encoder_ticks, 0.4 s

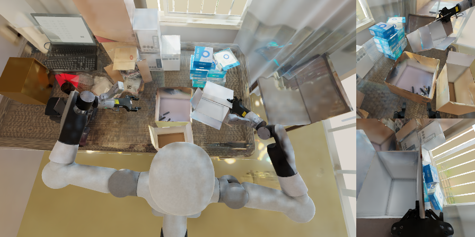R joints -64 81 78 -123 30 7 35, 448 -248 342, 74 55 -39, 57 -21 79, 3. L joints -98 84 80 -101 -54 37 -71, 404 259 324, 28 -71 -65, -93 -37 0, 49. Camera 80 10 1119, 30 2 -95, 7 -100 0
1315,2967,2930,651,2389,2130,2450,3,929,3004,2962,905,1434,2470,1243,49

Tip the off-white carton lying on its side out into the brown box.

1304,2916,2931,738,2521,2202,2612,0,929,3004,2962,905,1434,2470,1243,49
